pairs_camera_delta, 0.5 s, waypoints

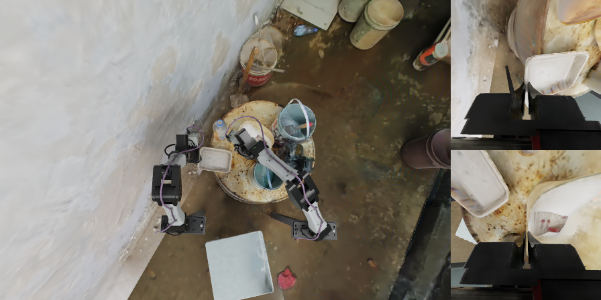R 109 11 1249, -22 -4 97, 60 -79 10, 3. L -138 43 1303, 37 -10 92, 93 7 -37, 5. Camera 1317, 0 -19 -98

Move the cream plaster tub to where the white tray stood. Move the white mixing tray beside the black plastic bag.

R: position x=+0 y=-34 z=-97 rotation rx=+0.2 ry=-3.8 rz=-18.6 grip=-3 | L: grip=-5
